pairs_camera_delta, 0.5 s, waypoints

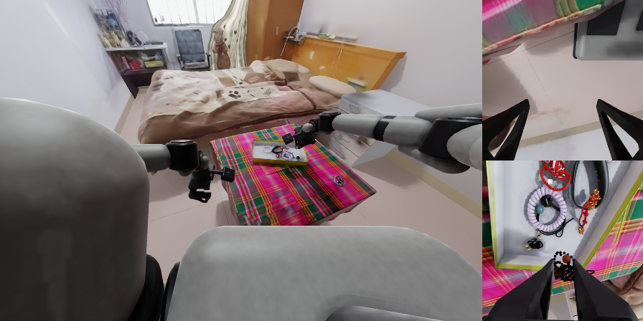R 306 -80 718, 3 46 89, -24 -86 45, 26. L -132 112 513, -1 71 71, 2 71 -71, 89. Base. Camera 535, 1 -68 -73

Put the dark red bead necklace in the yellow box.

R: position x=-1 y=+26 z=+31 rotation rx=-0.1 ry=+0.4 rz=+0.4 grip=+15 | L: position x=+0 y=+0 z=+0 grip=-1 | base forward=+0 left=+0 turn_left=+0.0
